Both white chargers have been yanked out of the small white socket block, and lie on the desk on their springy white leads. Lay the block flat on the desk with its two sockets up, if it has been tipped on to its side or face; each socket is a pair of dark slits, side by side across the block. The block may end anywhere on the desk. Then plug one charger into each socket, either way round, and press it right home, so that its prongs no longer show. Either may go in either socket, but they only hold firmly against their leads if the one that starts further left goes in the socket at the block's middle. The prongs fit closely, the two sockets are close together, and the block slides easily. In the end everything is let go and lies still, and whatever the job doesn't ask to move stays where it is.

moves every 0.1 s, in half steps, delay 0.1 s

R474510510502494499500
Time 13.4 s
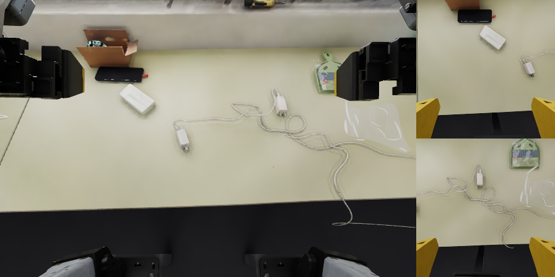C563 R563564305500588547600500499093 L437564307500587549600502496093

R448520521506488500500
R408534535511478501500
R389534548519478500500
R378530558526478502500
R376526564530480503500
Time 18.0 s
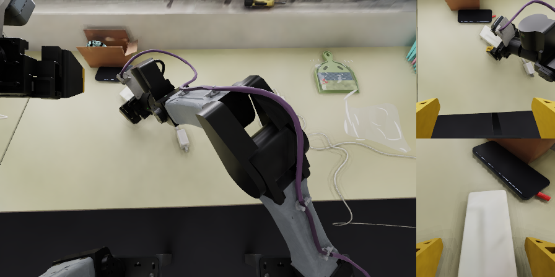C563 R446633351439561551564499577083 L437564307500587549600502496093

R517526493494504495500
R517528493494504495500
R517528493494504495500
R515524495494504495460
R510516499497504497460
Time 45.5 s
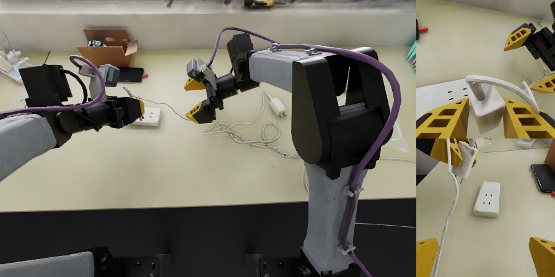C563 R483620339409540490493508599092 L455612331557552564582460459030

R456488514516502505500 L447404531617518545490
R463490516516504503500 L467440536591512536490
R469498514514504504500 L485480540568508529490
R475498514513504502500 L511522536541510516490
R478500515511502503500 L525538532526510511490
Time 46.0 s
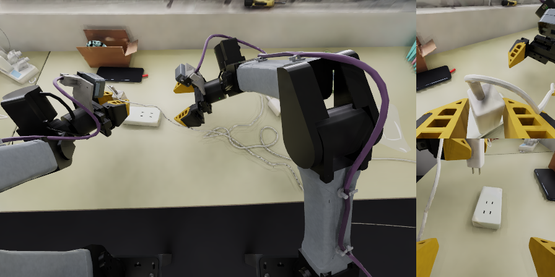C563 R476622338408538491493506600092 L447612335555530578583494444030

R485496517511502501500 L529524526519510509490
R490498516511502501500 L526512521517508507490
R492498515508502499500 L514490519519504507490
R493500513508502499500 L505478517519502507490
R493500513508502499500 L503472516519500507490
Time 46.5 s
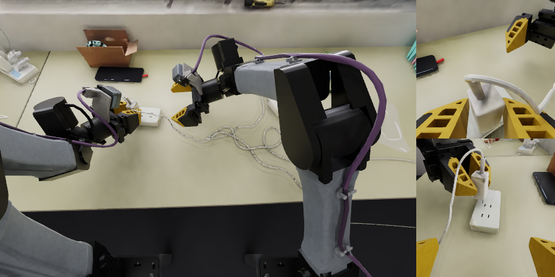C563 R475622339407537492493504600092 L451623336558530575580493441030

R493500513508502499500 L503470516517500507490
R495500510506502500500 L504472513516500505490
R495500506 L504474513514500506490
R497502505 L502476512514500504490
L499480509509500503490
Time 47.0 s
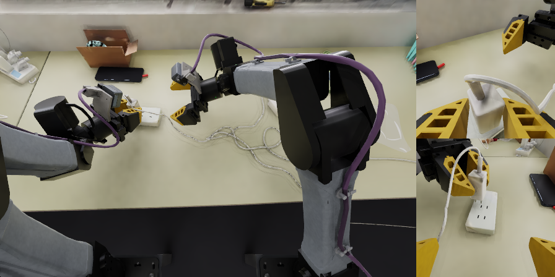C563 R474621340407537494494501600092 L451621337558528576580497440030

L498484507507500502490
L497490505
L499492504
L499492503
L499494503
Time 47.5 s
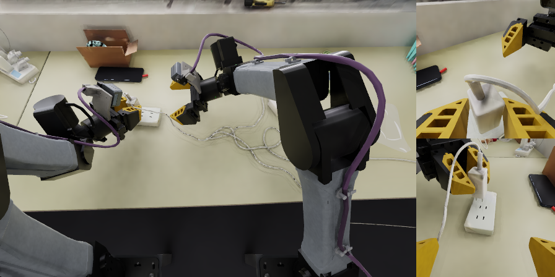C563 R474621340407537495494500600092 L451620338558527577580499440030

L499494503
L499494503
L499494503
L499494503
L499494503
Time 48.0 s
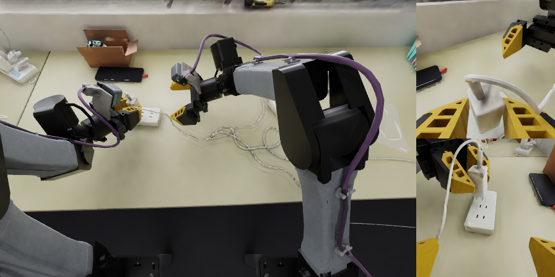C563 R474622340407537495494500600092 L451620338558526577580499440030

L499494503
L499494503
L499496503
L499496503
hold
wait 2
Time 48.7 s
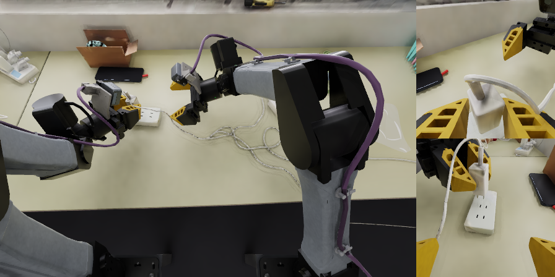C563 R474622340407537495494500600092 L451619338558526577580500440030

hold
hold
L506506505502492499490
L511510509506486500490
L511512509508484499490
L509524503506484498490
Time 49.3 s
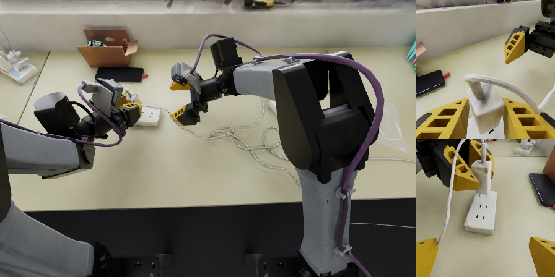C563 R474622340407537495494500600092 L452617340556524579581502442030

L499532498501486497490
L497530497499490498490
L498524494498494501490
L501526491
L501528489
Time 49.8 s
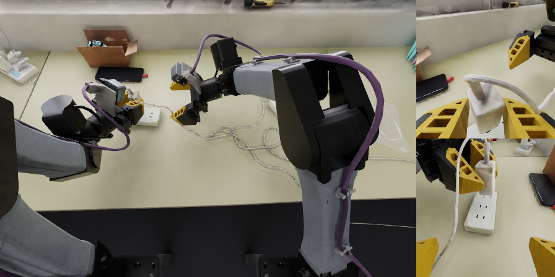C563 R474622340407537495494500600092 L452617341552521583584504446030

L503528489
L503526491
L502518493
L501508497
hold
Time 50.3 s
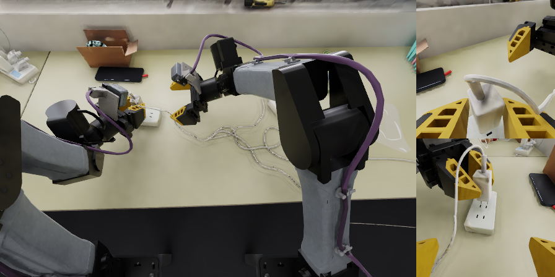C563 R474622340407537495494500600092 L453621340551523583585502447030

hold
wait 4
L501502497
hold
hold
hold
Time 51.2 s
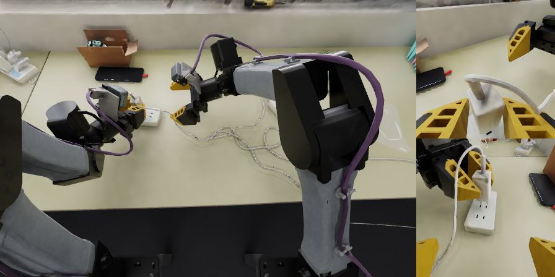C563 R474622340407537495494500600092 L453621340551523583585503447030

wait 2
L502506499499500498490
L501512497497500499490
L501516497495500497490
L501516497
L499516498495500497490
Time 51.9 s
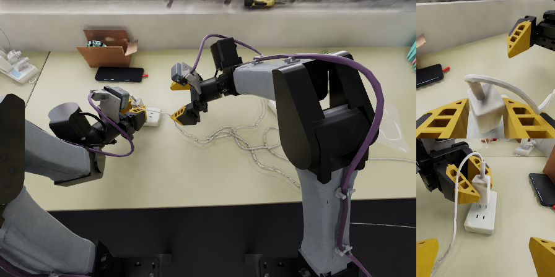C563 R474622340407537495494500600092 L453623340551524582585501447030

L499516498495500497490
L499512498
L499506498
hold
hold
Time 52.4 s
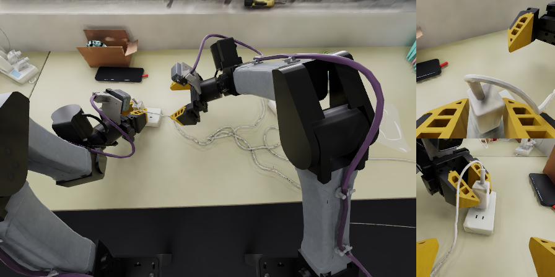C563 R474622340407537495494500600092 L453625339551525582585500447030

hold
L501506497
L501512496
L500524494495498497490
L501532489491498497490
L502554479475496495490
L501576470463494491490
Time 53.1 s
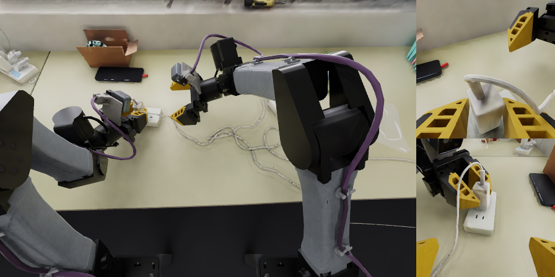C563 R474622340407537495494501600092 L453626339551524583585501447030

L503602455448492489490
L505622442437492486490
L505616444439492488490
L505616444439494488490
L505614444439494488490
L505614444439494488490
L505614444439494488490
L505614444439494488490
L505614444439494488490
L505614444439494488490
R521478502496504495500 L504576465462496491490
R543456503493508490500 L501538485484500495490
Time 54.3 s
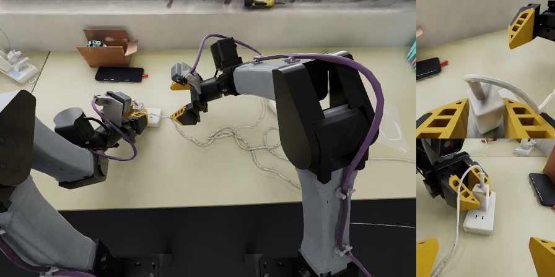C563 R474622340408538494494501600092 L453627339551524583585501447030

R583442505483522472492 L501520491493500498490
R622428514476536457492 L500504500502502499490
R645430515471546442488 L499506498
R648442512466550433492 L499506498
R644472497458552427488 L499506498497500499515
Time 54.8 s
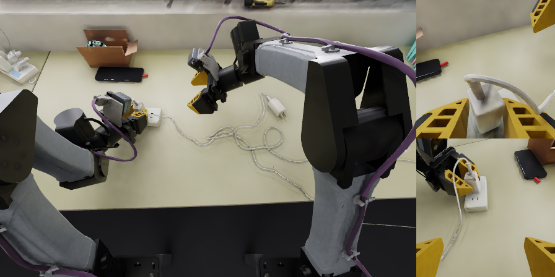C563 R490615344416554503513515598080 L453627339551523583585501447030

R643496486449554424492 L499508498496500499515
R647508481448556422488 L494498487496500499515
R650506484450558421492 L486490477
R656520484451558417487 L481478460494502500507
R658534482448558416491 L474460452497502503506
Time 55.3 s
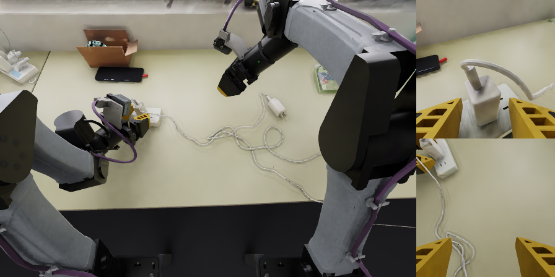C563 R513611348446584509550523583061 L452628337551525583585499448046

R657552478446556416488 L476454445497506505515
R657558471448554416492 L484468436492508507512
R645556469454546422491 L492488433485510507519
R633550469461540429494 L497502432483512505513
R606548471469528443495 L501510437482512504519
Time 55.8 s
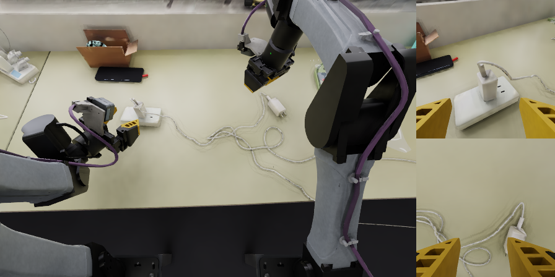C563 R536618350487599497581512558044 L446620328548528583586503449071

R584548473477520455500 L504514440482512502512
R559532475483512467500 L507514448484512501514
R543516478488508476500 L509510455487510500508
R535512478488506483500 L510506465491510499500
R531512478489504485500 L513502475495508497500
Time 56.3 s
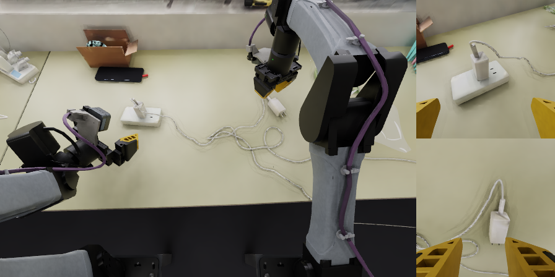C563 R544624349503600491587502550041 L445622321549536579585502447092

R529512478489504487500 L511498482497508497500
R529512478489504487500 L510494486499506496500
R525510480490504488500 L509492489501506496500
R519506486491502492500 L507490489501506497500
R510504491494500495500 L505490490
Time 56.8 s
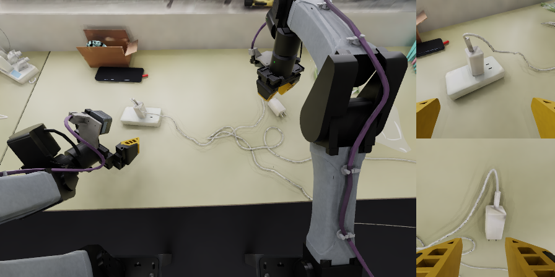C563 R547625347508599487588499548041 L445623319551538577584500445092

R503504495 L504494492
L503498497
hold
hold
hold
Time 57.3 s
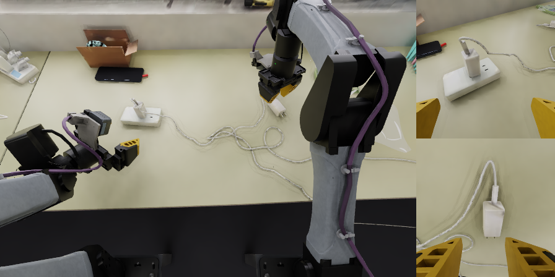C563 R549625346510598485588499548041 L446622318553537577582500443092

hold
hold
R496498501
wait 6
R511506501501504502500
R526514502501508502500
R523534501501508502500
R520552502503506501500
R511556509505504503500
R502546520511502501500
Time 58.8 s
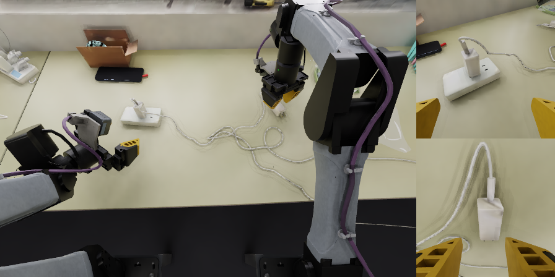C563 R552631343509598480589501545041 L446622318553537577582500443092

R500530527515502501500
R501526523513502502500
R500516521511502501500
R502508520511502501500
R502504518509502501500
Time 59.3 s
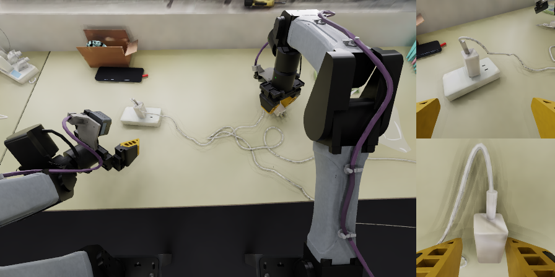C563 R552636344509598482589500545041 L446622318553537577582500443092

R501504516509502501500
R500504515509502501500
R501504516509502501500
R502502512507502502460
R501498508504502501460
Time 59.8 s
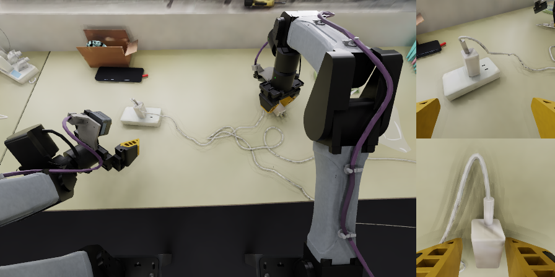C563 R552637345509598484589499545033 L446622318553537576582499443092

R501498504503502501475
R501498504503502501475
R501498504503502501475
R476470537523496520490
R450442568544492541490
R416398573568486556490
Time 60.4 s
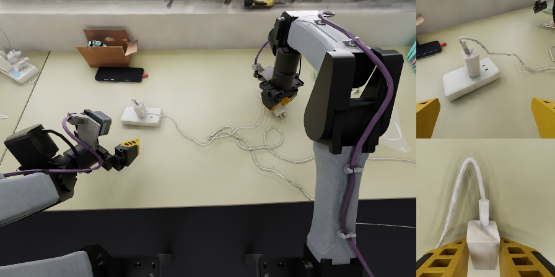C563 R551637346507599485589501545026 L446622318553537577582500443092

R390356569585482563490
R365332545592476565490
R350326543599472567490
R331346530596464570490
R323366523592458572490
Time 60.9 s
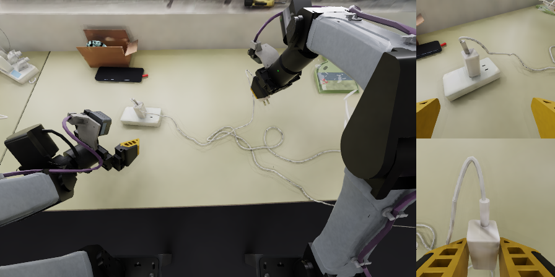C563 R534619348473593523583511554025 L446622318553537577582500443092

R323378512586454573490
R325376505586452573490
R327370498584446574490
R327364490584442574490
R332370480581436571490
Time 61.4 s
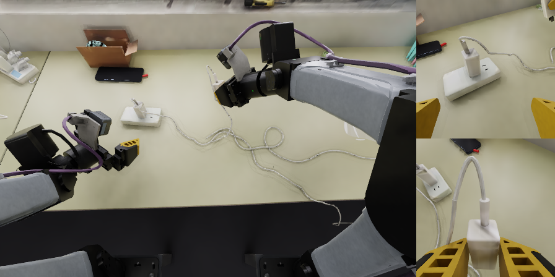C563 R504613343433563540561517577025 L446622318553537577582500443092

R337378470576434568490
R345412475565438559490
R353458479553444548490
R374504487536458533490
R391516495529470524490
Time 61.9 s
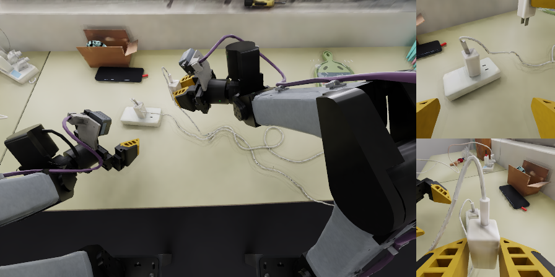C563 R476609337407528525528508596025 L446622318553537577582500443092

R418506505528480521490
R438502509524486517490
R456496508521490514490
R464494507516492512490
R470478505516492512490
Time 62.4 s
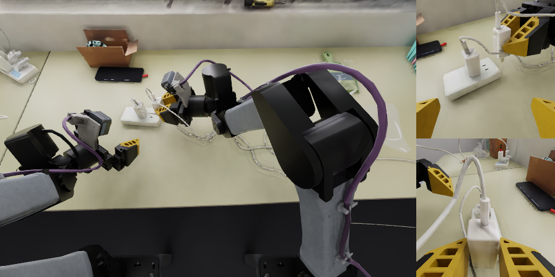C563 R465622336404524517519508598025 L446622318553537577582500443092

R475466508518494511490
R479462507518494511490
R479460507518494511490
R479462507518494509490
R481462506516494510490
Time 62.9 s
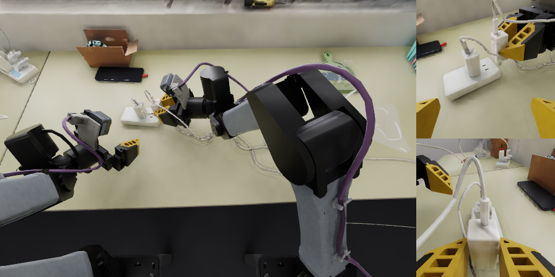C563 R464622336404523517519507598025 L446622318553537577582500443092

R482468504515494508490
R489480499510496505490
R496492499505498503490
hold
hold
